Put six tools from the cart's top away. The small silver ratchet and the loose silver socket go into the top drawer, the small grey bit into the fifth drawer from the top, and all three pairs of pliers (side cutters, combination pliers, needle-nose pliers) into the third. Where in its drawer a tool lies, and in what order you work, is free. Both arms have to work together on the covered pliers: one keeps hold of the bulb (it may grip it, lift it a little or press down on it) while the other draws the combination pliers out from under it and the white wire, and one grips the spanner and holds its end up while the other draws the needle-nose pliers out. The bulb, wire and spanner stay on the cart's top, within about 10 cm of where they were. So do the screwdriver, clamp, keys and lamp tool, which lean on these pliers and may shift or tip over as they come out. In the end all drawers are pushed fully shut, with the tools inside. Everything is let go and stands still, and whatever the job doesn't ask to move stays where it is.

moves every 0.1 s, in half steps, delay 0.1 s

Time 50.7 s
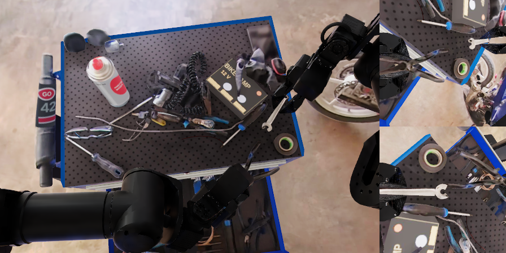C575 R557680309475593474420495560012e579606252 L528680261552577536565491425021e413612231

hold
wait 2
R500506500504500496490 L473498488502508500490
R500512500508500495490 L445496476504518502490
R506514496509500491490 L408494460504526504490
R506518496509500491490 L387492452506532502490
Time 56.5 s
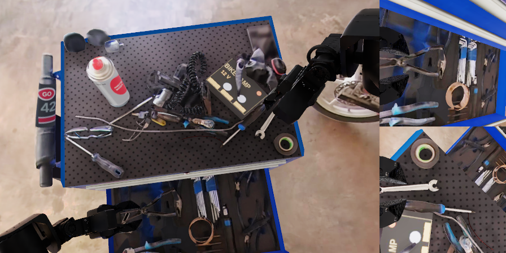C575 R553677306484598492426493566026e579575243 L455730240561578512521499402033e375623180

R456480467491536517500 L542364529512522507500
R454482473493536518500 L544364529512524507500
R459486477493536518500 L542366531511524509500
R463490481491536515500 L544366531511526509500
R461494487491536515500 L551374546512524507500
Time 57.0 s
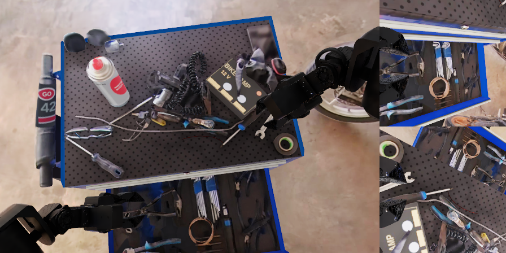C575 R542672300467594493453490588026e584567236 L463698245557582505501506400033e375615182

R458496491491536515500 L552384562512522507500
R456498493491536515500 L554408586510516507500
R454498497491536515500e517496489 L555430606508512505500
R452496497493536516500e519498491 L554458618504506502500
R450494499493536518500 L554476624
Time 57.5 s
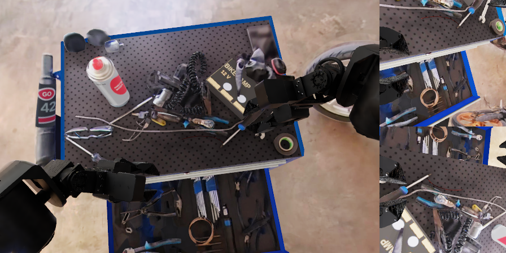C575 R532672298453588499486493599026e586565233 L476676263553585502486511402033e384606202

R450496497491536517500 L552488626
R454498499491536515500 L552494624
R450504499493536516500 L556504622
R444508502493536516500 L560510618
R450524505493522510500 L556526586
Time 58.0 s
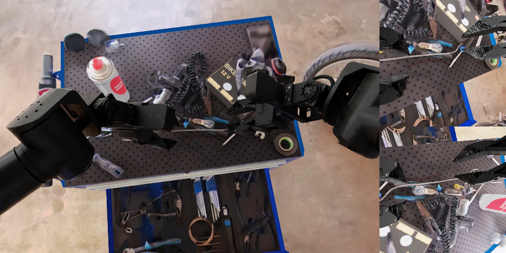C575 R519672299442581512521500598026e588565232 L489674294553585502485512402033e402605224

R457538507496510506500e492532530 L548540555
R478528507e499526520 L528530524
R492510501 L512512507
R498498504
R500498504
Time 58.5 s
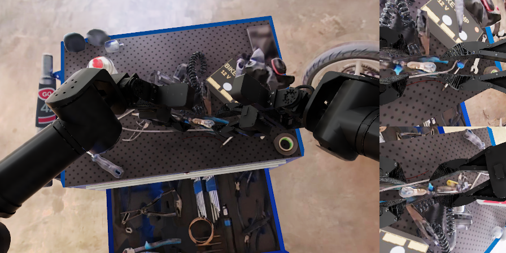C575 R512677300440579514528504596026e587568236 L496680303553585502485511402033e415608232

hold
hold
hold
R500504502500500500510 L477508514512502499511
R498506502500500500510 L452518527524502496511
R494512502500498500508 L453536517522500495509
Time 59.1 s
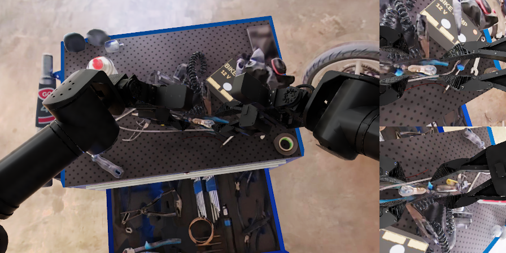C575 R513677300440579515528504596031e586569236 L495680306554584507484519403038e413609231

R490516501 L470544500518500497500
R490520499 L493542491508502499500
R490522499500498498500 L497538492
R492518501 L503522488
R494516502 L509508479
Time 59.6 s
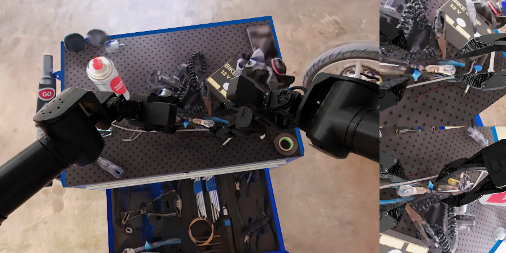C575 R511681301440579514528504596036e585571238 L489688307556581516485529405044e406613227

R496514500 L523502480
R498512498 L533502486496500500500
R498510498 L539504491488500503500
R498510500 L543504491484502505500
R498510500 L532506496480500505500
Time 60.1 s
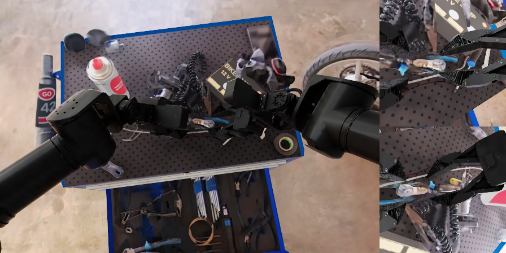C575 R510684301441579514527504596036e584573240 L496689304555583512485524404044e410613229

R498508500 L524506500478500505500
R500504500 L512504505486500503500
Re508506501 L506502504
hold
hold
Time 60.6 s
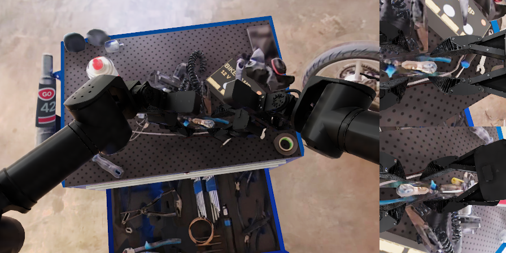C575 R510686301441579514527504596036e584574240 L500689304553585502484512402044e418613234

hold
hold
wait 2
R500500500500498500479 L500502500500500500460
R500500500500498500479 L498502500500500500460
R498500500500500502484 L500500500500500500461
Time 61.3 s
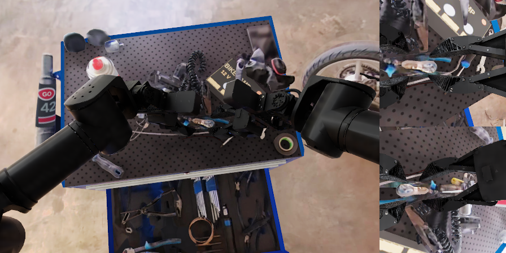C575 R510686301441579514527503596028e585574241 L500690304553585501484512402040e418613234

R498500498500500502492 L500500500500500500461
R498500498500500500492 L500500500500500500461
R498500498500500500492
R498492498
R500484498
R500474500 L500494496508494505490
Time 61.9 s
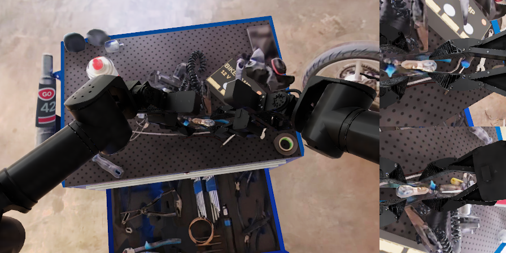C575 R510685301440579514527504596024e585574240 L500690304553585501484512402040e418612234

R500468502 L501490492515490509490
R500470502 L495482486521492513490
R500472502 L491476483523492516490
R500482502 L473476488523494512490
R500486502 L458480495522498505490
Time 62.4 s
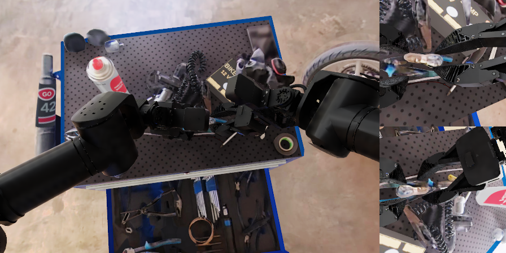C575 R510679301440579513527504596024e586571238 L498688302544588519491525404040e413607231

R502494502 L434484502512494501490
L424484503504492498490
L422460491494484496490
L423440477487478491490
L437426448483476487490
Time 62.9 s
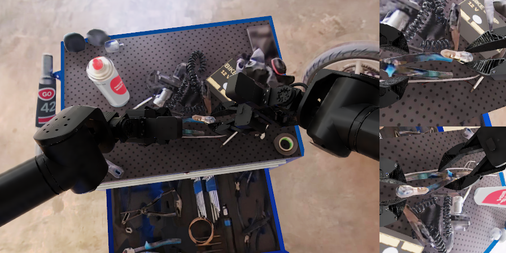C575 R510678301440579514527504596024e586570237 L480684299541588525500527404040e400604222

L445428426483474485490
R500512500 L466450406491486487490
R500524500 L481472398498498494490
R500536500 L488488385498502496490
R502540500 L488488383
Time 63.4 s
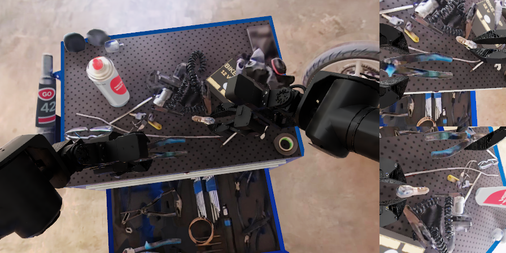C575 R510680301440579514527504596024e586572238 L470675277545587520515515402040e386601206

R502538500 L486488387500500496490
R502536500e507528513 L487486391500502494490
R502526502e507522509 L490488415
R498516500 L492490437
R498506502 L498490470
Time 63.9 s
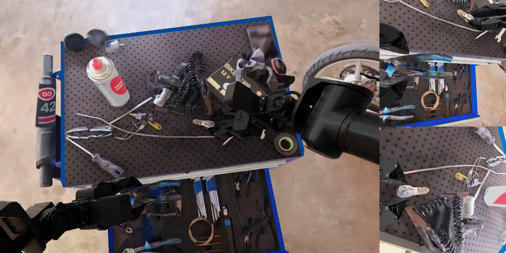C575 R510688301440579514527504596024e586577241 L466674251548586518515512402040e377604187

R500506500 L501490492
R502506498 L502492504
R502506498 L502494504
R502506498 L502494502
R502506498 L502494502
R502506498 L502496502
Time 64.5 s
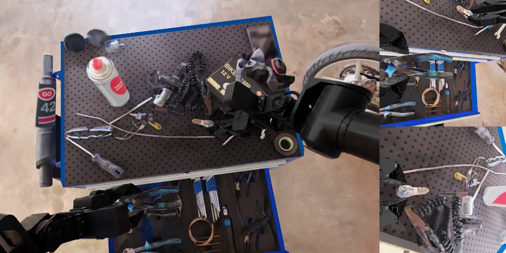C575 R510688301440578514527503596024e586577241 L466674249548586519515513402040e375604184

R502504498
R502504498
R502506498
R502504498
R502504498
R502504498
R502504498500500498514 L498514476
R502504498500500498511 L495528452498498498490
R508474495500500500509 L493558421
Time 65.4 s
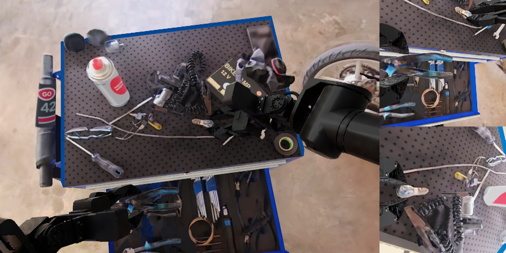C575 R510689301440579514527503596028e587576241 L466674247548585520515514402040e375605181

R514440495 L490578409496500498490
R536424470506498500500 L494600407494500498490
R554426441508496501500 L497612420492500497490
R566458412510494501500e602476413 L500624438492500497490
R569486400514492501500e614502407 L501632454492500497490
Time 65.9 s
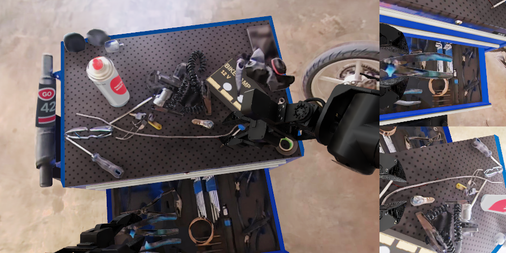C575 R519677292440579515524500597034e597569230 L464695231549584521515515402040e373615167

R568502388514492503500 L498636468492500499490
R565500390514492503500 L500638474492500499490
R565500392514494503500 L501636478494500500490
R567500394516494501500e571520362 L499636478
R563510394524494500500e541498368 L499630480
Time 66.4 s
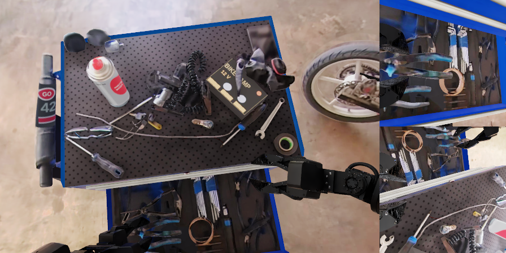C575 R537679264440577520516488598034e620571204 L464727228550584520517514402040e374621176

R557516394530494500500 L497622484
R555532395532498496500 L499588486
R551542401537500492500 L499558486
R536546408539498493500 L503526490
R530548416539500493500 L501510492
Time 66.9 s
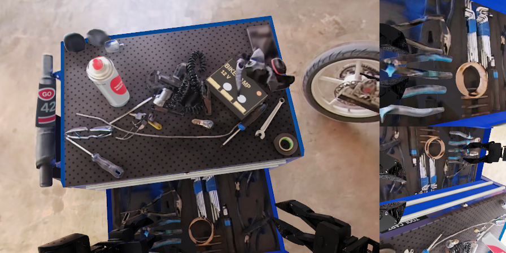C575 R551685240441570541508455589034e624569184 L464748226550584519517512402040e379629188

R523552423539500493500 L500504494
R517552425538500495500 L500504494
R515552427538500495500 L500504494
R515554425539500493500 L501502492
R515556425539500493500 L500502494
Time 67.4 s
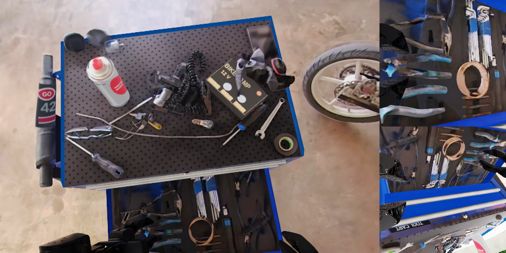C575 R557697224445552565502422563034e632586186 L464749226550585519516512402039e379630189

R515558423539500493500 L500502496
R515552431535498492500
R512546439531498492500
R506528466516498495500
R499514484
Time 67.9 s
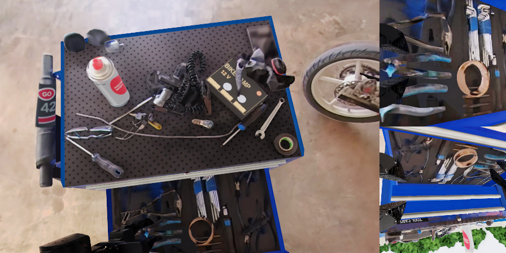C575 R561708209447532579496406535034e637618183 L464749226550585519516512402039e379630189

hold
hold
hold
R499520484500500500485 L500500500500500500514
R500540468500500500485 L500500500500500500508
R498568442500500500488 L496474498500500500507
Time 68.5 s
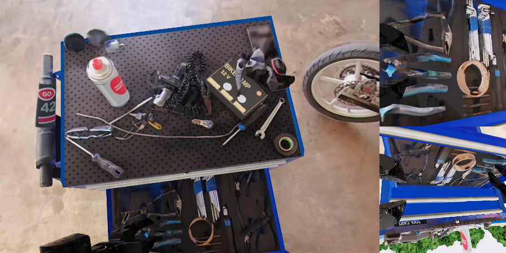C575 R560711206447531579495406534028e636624182 L464749226550585518516512402043e378629187

R497588428500500500495 L490450497
R492606437 L478414503
R491612455 L468392504
R488614495 L460380505
R486616523e456572473 L454382505
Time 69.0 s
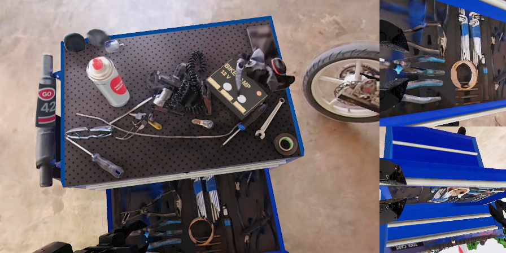C575 R559735192447532579496406535020e628645176 L460731223550585516515510402047e374622174

R489592537e463554478 L457404509
R496570532 L463426510
R497536516 L480462507
R499512512 L491486507
R502500506 L498498504
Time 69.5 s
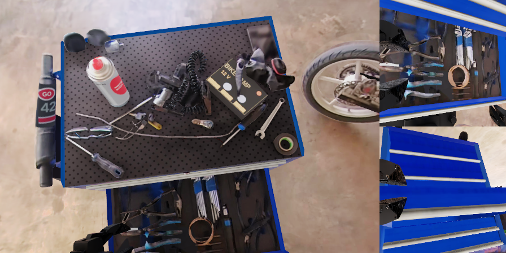C575 R557752197447532579496406535020e621657172 L452714223550585517516511402047e374618152

R502500506 L498498504
R500500506 L498498504
R500500506 L498498504
R500500506
hold
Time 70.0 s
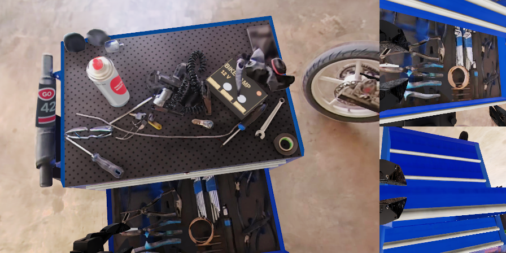C575 R557752197447531579495406534020e621657173 L452714224550585518516512402047e374618152

hold
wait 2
R499500512
R496500524
R496498532
R496498534
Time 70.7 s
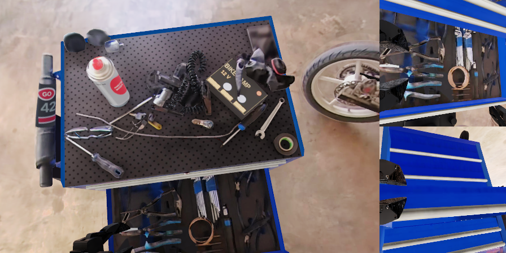C575 R556753201447532579495406535020e621656174 L452714224550585518516512402047e374618152

R495498550
R492498566
R487494597
R486492617e506492524
R485490631506502500500e504494524
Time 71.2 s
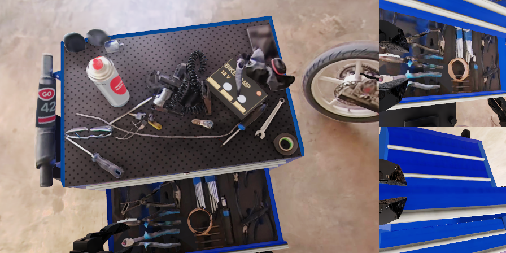C575 R554754213447534577495407537020e623655179 L452714224550585518516512402047e374618152

R487490633506502500500
R487490629
R487490627
R487490629
R487490631
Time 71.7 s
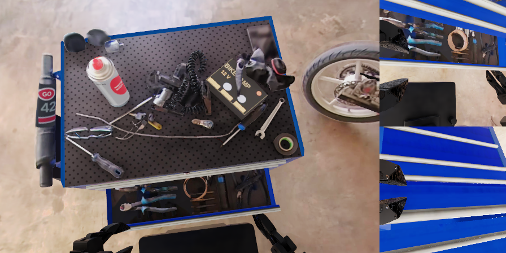C575 R551754242447533578495407537019e622655186 L452714224550585518516512402047e374618152

R488490625e484514523
R488490619e483518519
R491490598
R495492580
R496496556
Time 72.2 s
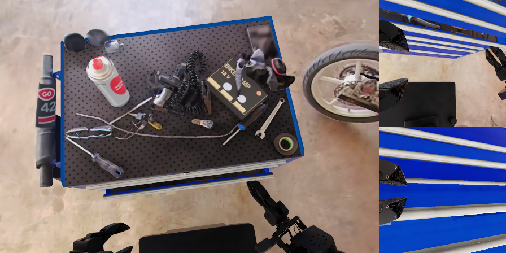C575 R547753269447532578495406535019e619658192 L452714224550585518516512402047e374618152

R497498540
R499500522
R499500510
R502498506
R502496506
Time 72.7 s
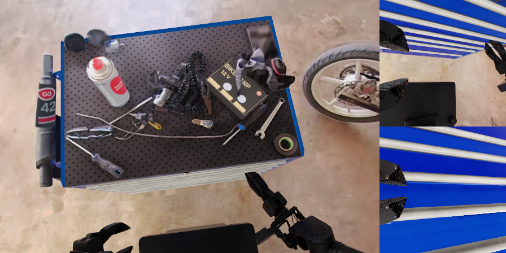C575 R547753274447532578495406535019e618658194 L452714224550585518516512402047e374618152

R502496506
R502498506
R502498506
R502496506
R502496506
R502496506
R502496506
R502496506
R502496506
R505492486
R510486467
R519482429
R521482401
R516490407
R509494424
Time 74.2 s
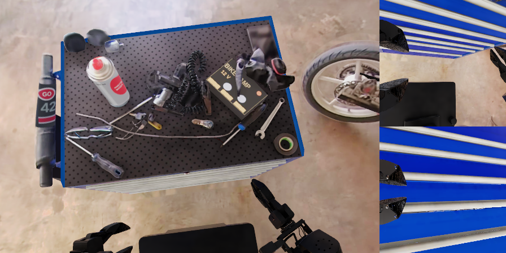C575 R551748263448530580495406533019e622654190 L452714224550585518516512402047e374618152

R505496458
R501502478
R499504490
R499502492
R499502492
R499502492
R499504492
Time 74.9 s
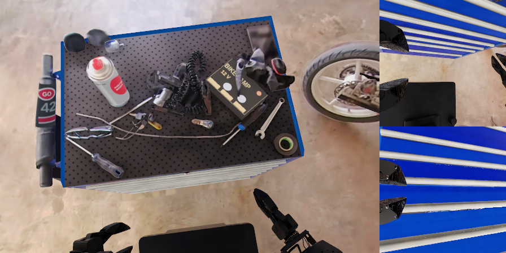C575 R552747257447531579495406534019e624651188 L452714224550585518516512402047e374618152

R498502494
hold
hold
hold
hold
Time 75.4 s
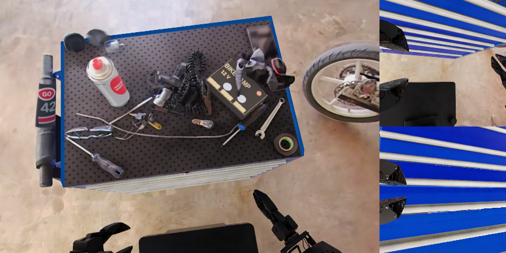C575 R552748256447531579495406534019e625651188 L452714224550585518516512402047e374618152

hold
hold
hold
hold
hold
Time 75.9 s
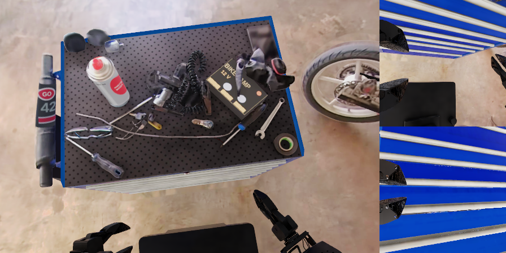C575 R552748256447531579495406534019e625651188 L452714224550585518516512402047e374618152

hold
hold
hold
hold
hold
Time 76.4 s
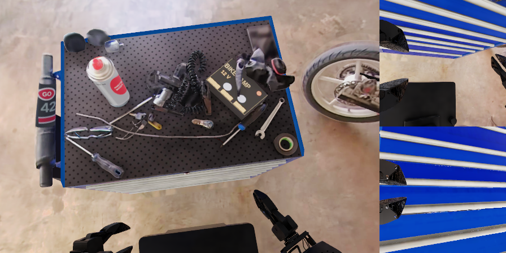C575 R552748256447531579495406534019e625651188 L452714224550585518516512402047e374618152

done
